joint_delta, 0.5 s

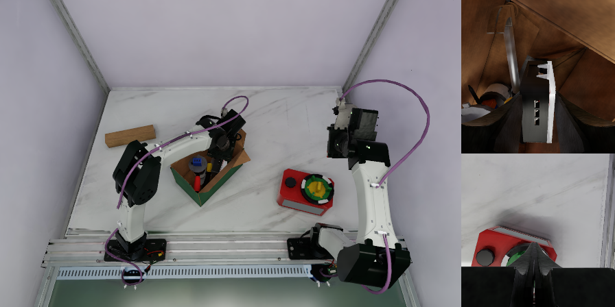R joints -10 60 64 -51 -7 -7, 271 -335 233, 69 0 -72, 1 -100 0, 0. L joints -45 113 90 -46 -14 -27, 323 19 96, 42 -7 -90, -26 -96 -4, 36. Camera -184 -6 960, 51 -1 -86, -1 -100 0

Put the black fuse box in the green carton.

L503501492509501500494
